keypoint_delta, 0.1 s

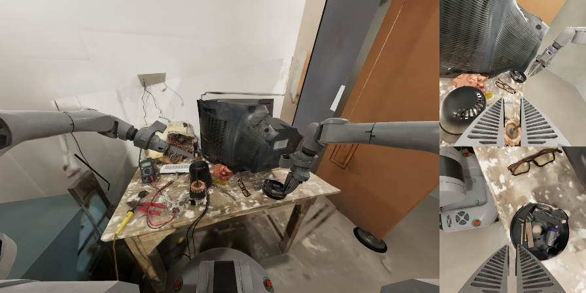R 354 507 488, -12 99 6, 15 -4 99, 13. L -149 324 538, 87 48 12, 37 -47 -80, 29. Base. Camera 589, 0 45 89, 100 -1 0

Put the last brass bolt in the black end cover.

R516502495496499492495502483 L500500500502498496499502504
